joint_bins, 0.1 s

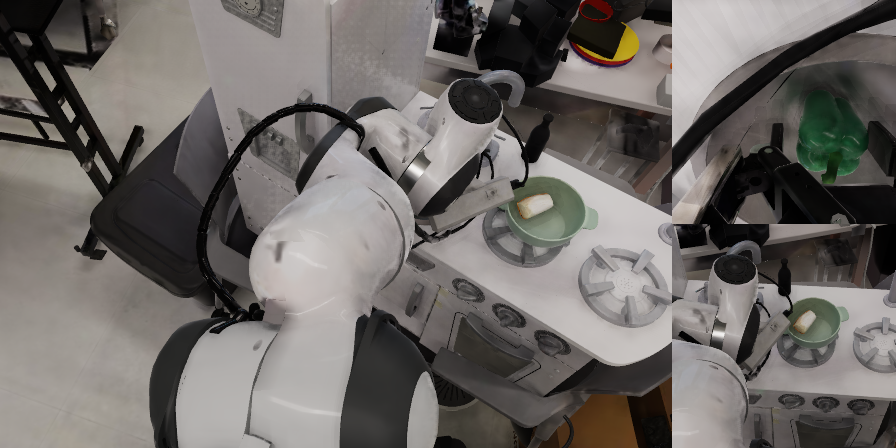R joints 0 55 -25 -77 38 136 -63, 750 -233 229, 23 6 -97, -40 92 -4, 64. Camera 199 -70 1064, 51 -1 -86, -2 -100 0

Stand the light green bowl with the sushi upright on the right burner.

128 128 128 128 128 128 128 185
